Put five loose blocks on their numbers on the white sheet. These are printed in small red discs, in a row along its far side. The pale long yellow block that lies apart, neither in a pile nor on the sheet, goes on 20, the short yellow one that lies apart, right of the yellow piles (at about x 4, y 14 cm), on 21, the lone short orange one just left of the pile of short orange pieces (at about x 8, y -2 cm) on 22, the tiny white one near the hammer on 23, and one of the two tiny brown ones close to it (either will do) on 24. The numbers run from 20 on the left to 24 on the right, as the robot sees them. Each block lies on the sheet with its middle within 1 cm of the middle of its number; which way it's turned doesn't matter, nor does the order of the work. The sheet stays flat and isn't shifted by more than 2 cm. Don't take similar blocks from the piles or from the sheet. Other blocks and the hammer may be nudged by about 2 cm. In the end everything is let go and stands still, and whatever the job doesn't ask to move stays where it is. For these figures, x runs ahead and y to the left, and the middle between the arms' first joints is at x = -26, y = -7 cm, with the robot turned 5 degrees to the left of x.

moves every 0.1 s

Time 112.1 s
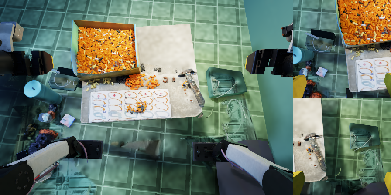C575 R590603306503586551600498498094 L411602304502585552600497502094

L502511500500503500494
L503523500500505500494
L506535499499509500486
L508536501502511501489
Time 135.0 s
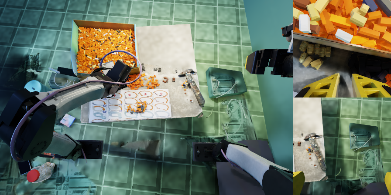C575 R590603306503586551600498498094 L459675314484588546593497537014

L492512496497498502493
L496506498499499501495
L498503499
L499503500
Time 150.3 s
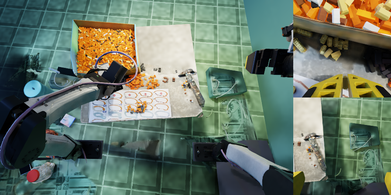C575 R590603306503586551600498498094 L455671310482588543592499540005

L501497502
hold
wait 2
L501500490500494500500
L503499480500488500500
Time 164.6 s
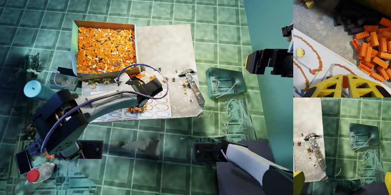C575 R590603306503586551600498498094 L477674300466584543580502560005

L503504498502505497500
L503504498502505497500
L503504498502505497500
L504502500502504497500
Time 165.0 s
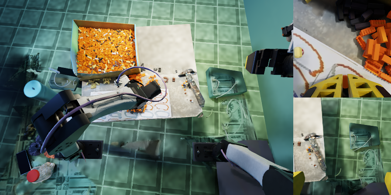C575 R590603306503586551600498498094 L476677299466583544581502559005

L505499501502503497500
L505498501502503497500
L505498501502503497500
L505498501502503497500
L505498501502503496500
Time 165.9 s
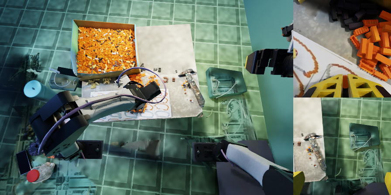C575 R590603306503586551600498498094 L477677300470583547582498557005

L499499498
L498500498
L498501497
L498501497
L498501498
L499501498
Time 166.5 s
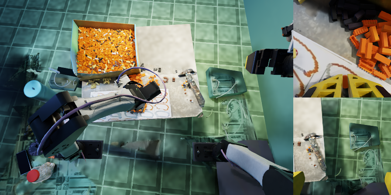C575 R590603306503586551600498498094 L477676300470583547583498556005

L499500498
hold
hold
hold
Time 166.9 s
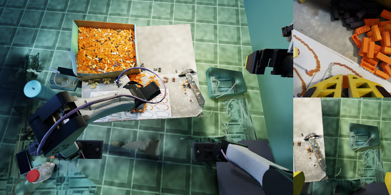C575 R590603306503586551600498498094 L477677299470584546583499556005

hold
hold
R494510498498503501494 L500500501500500500514
R489520495497506501494 L500500501500500500513
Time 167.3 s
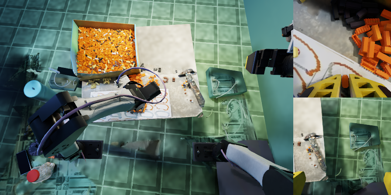C575 R590603306503586551600498497092 L477677299470584546583499556009

R484532492495510502487 L500493501500500500509
R482536492496513502490 L500486501
R486530494498515501494 L500482501
R487530496498516501488 L493477502501500499513
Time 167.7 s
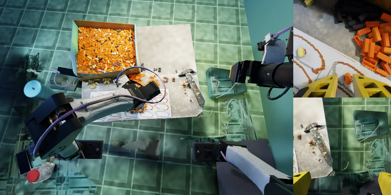C575 R582617302504590542600500490077 L476673299470584546583499556021

R487530497498517501489 L485474502501500499513
R485534496498518501494 L478473501500500500507
R485535495498518501488 L466477500499500502517
R485534495498519501488 L457484499498500503517
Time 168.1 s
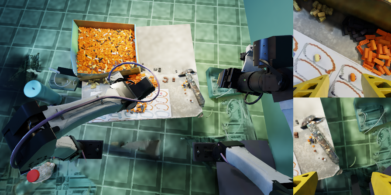C575 R575629299507593536598501478060 L470664299472583548582495557042

R486532495498519501494 L453487498497501504509
R491522498500515501500 L466491499498502503500
R491524497499515501489 L469490501498502502517
R490528497499516500489 L467491501498502502517
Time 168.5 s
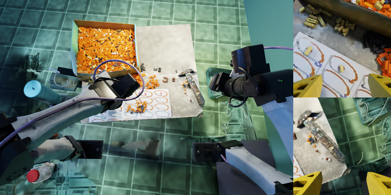C575 R570637297510594532594502466049 L458659298471583547582496557059

R485536494496516500494 L459489500498502502509
R490528496497513500500 L469491500499502502500
R490528497497514500488 L470490500499503502517
R489529496498515500488 L468491500498503502517
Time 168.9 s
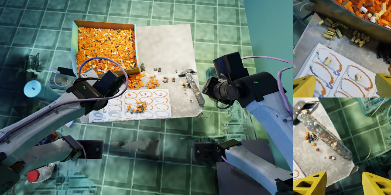C575 R565647295511596527590502457038 L447655298471583547582496557076

R485537493496515500494 L459489500498502502509
R491530494496513499500 L470491500498502502500
R490529495497514499489 L473491500498504502514
R488529495497514500489 L474494501497504502514
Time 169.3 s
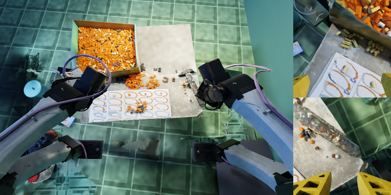C575 R561655293512597521586501448030 L438651297470583547582497557087

R487534492496514500494 L470493501498503502508
R491530493496512499500 L476493501499503501500
R492524494497511500490 L488498501498504501500
R492519495498509500490 L496502502498504501500
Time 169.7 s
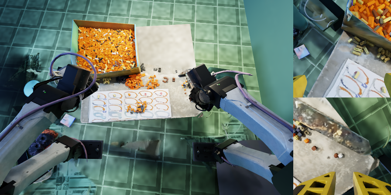C575 R556664292513598517579500439018 L429648296470583547582497557094

R493518494498508500495 L500504503498503501500
R495517492497507499500 L499503503
R497515492497506499500 L499503504
R498514492496505499500 L499503504
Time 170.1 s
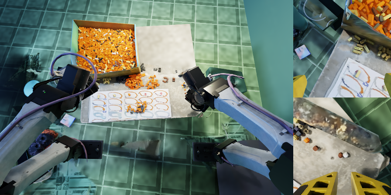C575 R553668292513598516576501435015 L429648296471584546583499555094

R499513492496505499500 L499502504
R499513492496504499500 L500502504
R499513491496504498500 L501500503
R500511491496503498500 L501500503
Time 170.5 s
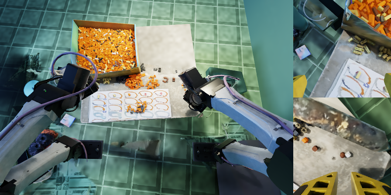C575 R552671291512598514574501432015 L429648297471584546583499555094

R502509491497502498500
R504507492497501498500
R504506491497501497500
R504504492497501497500
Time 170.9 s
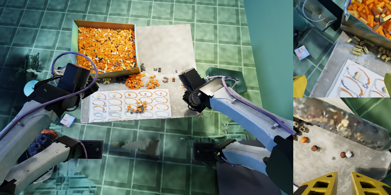C575 R551672291512598514573501432015 L429649297471584546583499555094

R504504492497501497500
R505504493497500497500
R505504493497500497500
R504502495498500498500
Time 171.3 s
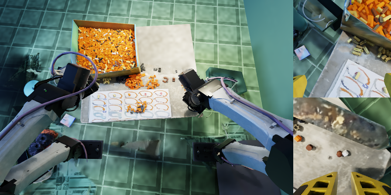C575 R552672290513598512573499431015 L429649297471584546583499555094

R503501497
R502500499
hold
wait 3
R500505501
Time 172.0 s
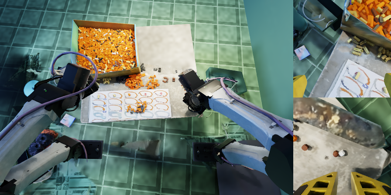C575 R552673289514598511573497431015 L429649297471584546583499555094

R499509501
R498509502
R496509503
R495508505502500502500
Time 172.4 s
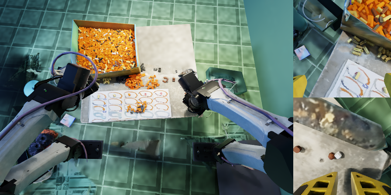C575 R553675288515598510573496431015 L429649297471584546583499555094

R495509505503500502500
R496510505502500502500
R496509504
R495507505
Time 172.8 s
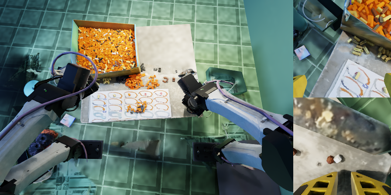C575 R553678288515598510573496431015 L429649297471584546583499555094

R495506505
R496504505
R496502504
R497501503
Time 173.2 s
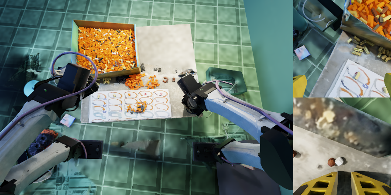C575 R553679288515598511573497431015 L429649297471584546583499555094

R497501503
R497501503
R497501503
R498501502
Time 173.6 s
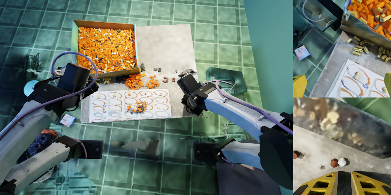C575 R552680289514598512573498431015 L429649297471584546583499555094

hold
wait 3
R501500501
R503500502
R504499504
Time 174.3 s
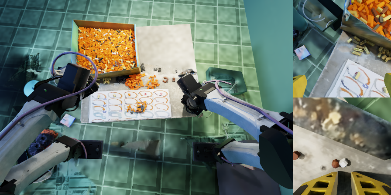C575 R552680289514598512572498431015 L429649297471584546583499555094

R505499506
R506499507
R505499508
R506499508
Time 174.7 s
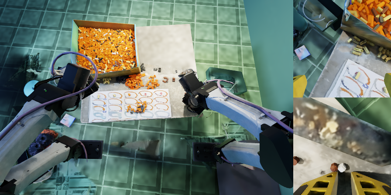C575 R553680290513599511572498431015 L429649297471584546583499555094

R505499508
R504499507
R503499506
R503499506
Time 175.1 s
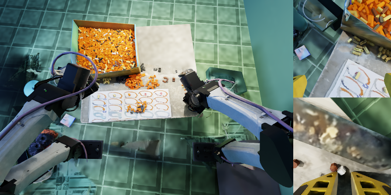C575 R554680291513599511572498431015 L429649297471584546583499555094

R503499506
R502499505
R501499504
R501499503
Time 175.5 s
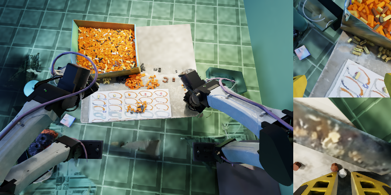C575 R554680291513599511573498432015 L429649297471584546583499555094

R501499503
R501499502
hold
hold
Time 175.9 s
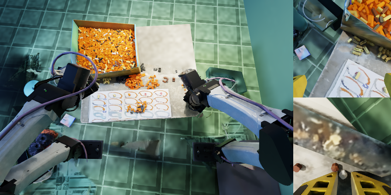C575 R555680292513598511573498432015 L429649297471584546583499555094

hold
hold
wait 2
R500499501
R502499502
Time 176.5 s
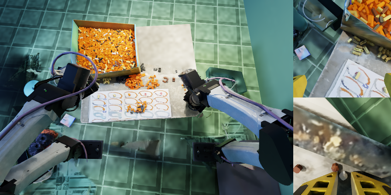C575 R555680292514598512573498432015 L429649297471584546583499555094

R502499502
R501499502
hold
R499499501
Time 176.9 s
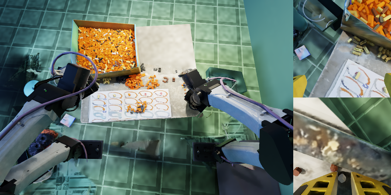C575 R556680292514598511572498431015 L429649297471584546583499555094

R499499501500499500495
R499499501500499500495
R499499501500499500495
R499500500500500500495
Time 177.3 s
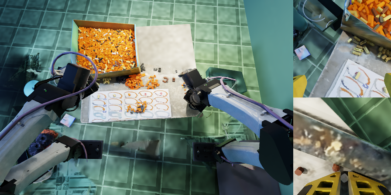C575 R555680293514598512573498432009 L429649297471584546583499555094

R500500500500500500495
R500501499500500500495
R500500499500500500495
R500500499500500500495
R499495499500500500506
R497489498
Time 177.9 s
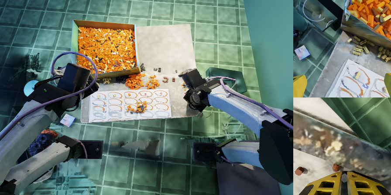C575 R555679293514598512573498432006 L429649297471584546583499555094

R493481499
R490474499
R491478498
R496486496
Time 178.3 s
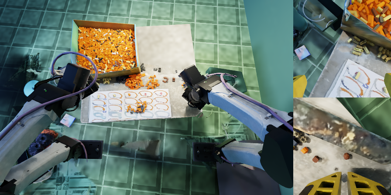C575 R553674294513598513574499433006 L429649297471584546583499555094

R501494494
R501496495
R500496497
R500496498
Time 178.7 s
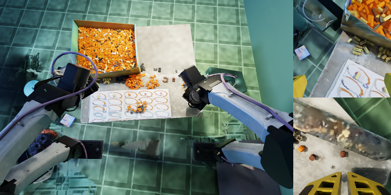C575 R553674293514598511573497432006 L429649297471584546583499555094

R499496499
R499497499
hold
hold
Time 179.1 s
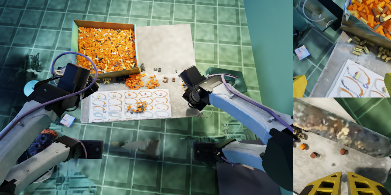C575 R553673293514598512573498431006 L429649297471584546583499555094

hold
hold
R490500502
R479500504
R466501507500501500500
